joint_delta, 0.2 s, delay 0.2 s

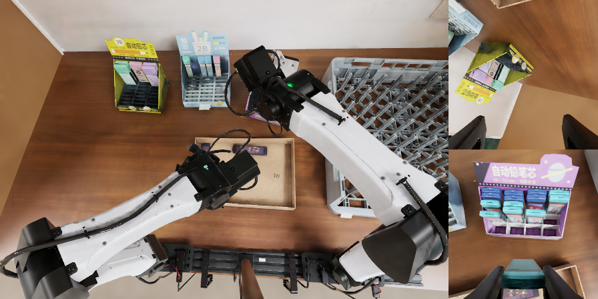R joints 36 102 94 -55 26 45, 390 -56 224, 59 -10 -80, -25 -97 -6, 30. L joints -53 80 58 -68 -52 63, 242 157 180, 61 50 -62, -78 52 -35, 53. Camera 40 10 750, 37 9 -93, 5 -100 -7

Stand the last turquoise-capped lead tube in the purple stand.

R468517494528527488490 L558461507528584368501
